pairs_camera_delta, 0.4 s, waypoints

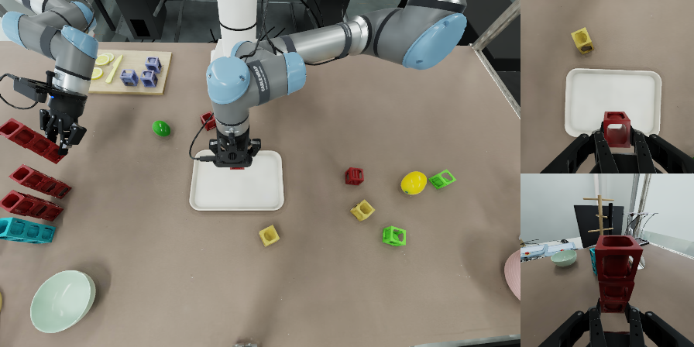R -589 -73 629, -40 89 20, -89 -44 15, 45. L -71 -44 661, -4 40 91, -100 2 -6, 45. Camera 700, 5 -41 -91

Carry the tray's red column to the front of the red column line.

R: position x=+0 y=+0 z=+0 rotation rx=+0.0 ry=+0.0 rz=+0.1 grip=-41 | L: position x=-4 y=+4 z=-6 rotation rx=+0.0 ry=-0.3 rz=-0.5 grip=-40
